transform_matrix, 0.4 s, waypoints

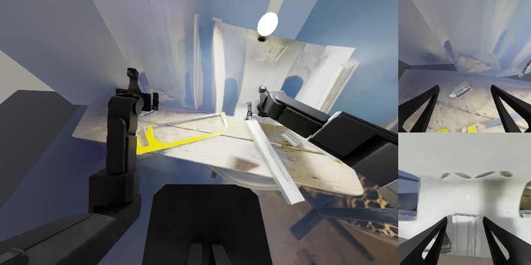R 614 -263 -18, 29 -3 -96, -9 -100 1, 70. L 598 265 124, 83 9 -55, 0 -99 -16, 99. Base. Camera 217 24 484, 50 2 -87, 0 -100 -2
right matrix: 0.953 -0.094 0.287 0.614 -0.088 -0.996 -0.034 -0.263 0.289 0.007 -0.957 -0.018; gripper: 0.070
left matrix: 0.562 0.000 0.827 0.598 -0.136 -0.986 0.093 0.265 0.816 -0.165 -0.554 0.124; gripper: 0.099
base: 0.000 0.000 0.000

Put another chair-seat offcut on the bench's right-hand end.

right matrix: 0.955 -0.095 0.283 0.612 -0.090 -0.996 -0.028 -0.263 0.284 0.002 -0.959 -0.020; gripper: 0.000
left matrix: 0.562 0.002 0.827 0.598 -0.136 -0.986 0.094 0.265 0.816 -0.165 -0.554 0.124
